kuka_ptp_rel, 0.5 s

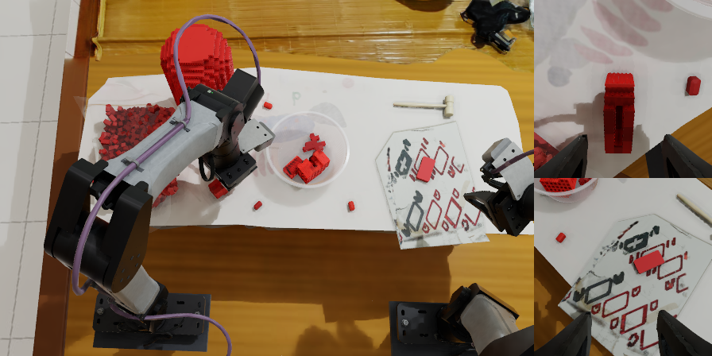R joints -34 63 50 -69 -39 -77, 210 -287 174, 44 46 -77, 72 -70 -1, 42. L joints -27 98 66 -59 0 19, 261 144 80, -1 0 -100, -72 -70 1, 49. Camera -47 50 933, 33 2 -94, 4 -100 -1

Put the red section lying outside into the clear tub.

L: PTP_REL {A1 0.26, A2 1.35, A3 -4.16, A4 5.81, A5 0.19, A6 0.26}
L: GRIP(47.9)
